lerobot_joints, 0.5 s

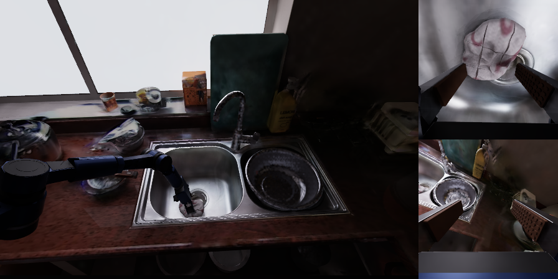R joints 84 -87 -153 76 119 -34, 323 -505 371, 76 1 -65, 32 -87 36, 75. L joints 28 94 -25 78 -43 43, 486 83 -174, 6 -23 -97, 96 27 0, 75. Torso joints 89. Base. Camera 17 -2 674, 73 1 -68, 0 -100 -1
{"right_j1.pos": 84.1, "right_j2.pos": -87.1, "right_j3.pos": -152.9, "right_j4.pos": 76.2, "right_j5.pos": 119.0, "right_j6.pos": -34.2, "right_grip.pos": 100, "left_j1.pos": 27.6, "left_j2.pos": 94.1, "left_j3.pos": -25.4, "left_j4.pos": 78.2, "left_j5.pos": -43.4, "left_j6.pos": 42.6, "left_grip.pos": 100, "t1.pos": 89.0, "forward.pos": 0.0, "left.pos": 0.0, "turn_left.pos": 0.0}

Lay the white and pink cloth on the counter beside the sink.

{"right_j1.pos": 84.1, "right_j2.pos": -87.1, "right_j3.pos": -152.9, "right_j4.pos": 76.2, "right_j5.pos": 119.0, "right_j6.pos": -34.2, "right_grip.pos": 100, "left_j1.pos": 27.6, "left_j2.pos": 94.3, "left_j3.pos": -25.0, "left_j4.pos": 77.9, "left_j5.pos": -43.3, "left_j6.pos": 42.8, "left_grip.pos": 4, "t1.pos": 89.0, "forward.pos": 0.0, "left.pos": 0.1, "turn_left.pos": 0.0}
